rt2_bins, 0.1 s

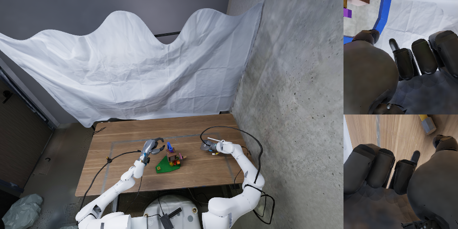R 594 -350 53, 46 -37 -81, -60 -80 3, 31, tips -70 -145 220, -69 -185 221, -31 -144 124, -10 -148 121, 4 -149 111. L 546 19 272, 34 -81 -48, 93 24 27, 22, tips -50 145 224, -47 175 225, -23 143 133, -4 147 129, 11 154 118. Camera -90 -40 1311, 67 -1 -75, -6 -100 -3

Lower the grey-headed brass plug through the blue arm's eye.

0 128 125 127 128 127 129 166 128 128 128 128 128 128 128 128 128 128 128 128 128 128 128 128 128 128 128 128 128 192 128 128 128 128 128 128 128 128 128 128 128 128 128 128 128
